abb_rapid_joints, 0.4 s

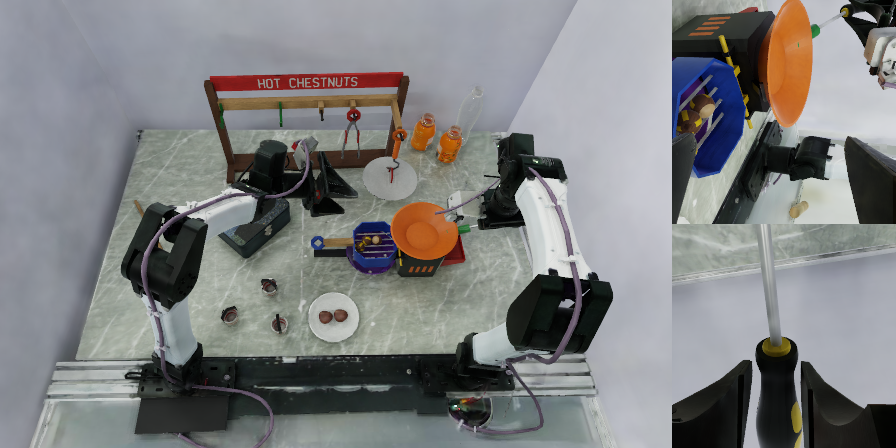R joints -7 84 79 -71 10 -99, 294 -407 206, 22 -21 -95, 98 3 21, 26. L joints -27 108 69 15 50 -59, 351 -37 193, 19 -95 -25, -16 -28 94, 88. Camera -175 17 953, 52 -4 -85, -2 -100 3
T_ROB_R: MoveAbsJ [-7.5,84.1,79.2,-71.2,10.1,-99.1], vmax, fine, tool0;
T_ROB_R: g_MoveTo 25.7;
T_ROB_L: MoveAbsJ [-27.1,107.8,68.6,14.5,50.2,-58.6], vmax, fine, tool0;
T_ROB_L: g_MoveTo 88.1;

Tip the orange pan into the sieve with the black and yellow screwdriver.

T_ROB_R: MoveAbsJ [-11.5,87.2,78.3,-71.7,-1.5,-101.3], vmax, fine, tool0;
T_ROB_R: g_MoveTo 0.0;
T_ROB_L: g_MoveTo 88.4;
